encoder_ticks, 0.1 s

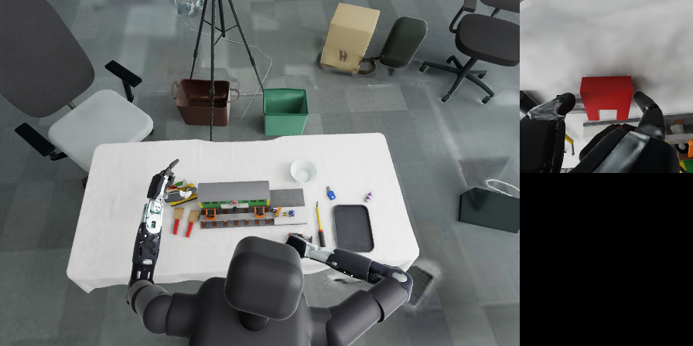R joints -55 -66 80 -112 69 -4 24, 282 -151 21, 46 -3 -89, 7 100 0, 67, tips 17 -1 125, 22 92 147, 6 39 86, -11 34 83, -29 33 81. L joints -23 24 10 -90 -16 -10 -7, 457 279 247, 73 -66 -19, 64 56 52, 97, tips -35 -22 121, -43 99 140, -11 34 85, 6 36 82, 22 39 80. Camera -10 -12 1197, 46 2 -89, 7 -100 2
1420,1300,2953,775,2838,2001,2324,67,17,-1,125,22,92,147,6,39,86,-11,34,83,-29,33,81,1784,2327,2161,1025,1866,1931,1966,97,-35,-22,121,-43,99,140,-11,34,85,6,36,82,22,39,80

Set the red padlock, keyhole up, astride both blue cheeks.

1444,1295,2985,744,2959,2087,2340,75,17,-1,125,22,91,147,6,39,86,-11,34,83,-29,33,81,1784,2327,2161,1025,1866,1931,1966,97,-35,-22,121,-43,99,140,-11,34,85,6,36,82,22,39,80
